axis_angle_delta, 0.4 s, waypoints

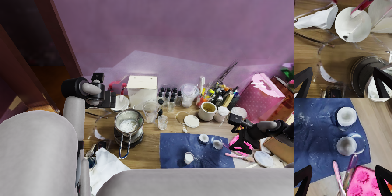R 376 -315 105, 20 37 -91, 88 -47 0, 89. L 510 256 201, 53 0 -85, 1 -100 0, 89. Base. Camera 63 59 685, 70 0 -71, -1 -100 -1

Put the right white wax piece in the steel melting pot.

right position: 0.0 0.0 0.0; rotation: 0.48 -0.09 -0.87 0.1
left position: 0.0 0.0 0.0
base: 0.7 -0.3 0.2
